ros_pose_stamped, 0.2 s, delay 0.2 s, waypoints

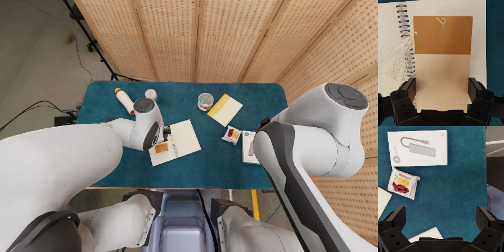R 327 -249 309, -1 0 -100, -100 3 1, 85. L 369 191 101, -3 2 -100, -36 93 3, 63. Camera 153 14 847, 37 3 -93, 11 -99 1
right_pose: {position: {x: 0.3270, y: -0.2495, z: 0.3088}, orientation: {x: 0.698, y: -0.716, z: -0.005, w: 0.002}}
right_gripper: {position: 0.0849}
left_pose: {position: {x: 0.3693, y: 0.1908, z: 0.1014}, orientation: {x: 0.181, y: -0.983, z: -0.012, w: 0.011}}
left_gripper: {position: 0.0635}

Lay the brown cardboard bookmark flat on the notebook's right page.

left_pose: {position: {x: 0.3793, y: 0.1013, z: 0.1114}, orientation: {x: 0.167, y: -0.986, z: 0.001, w: 0.003}}
left_gripper: {position: 0.0233}
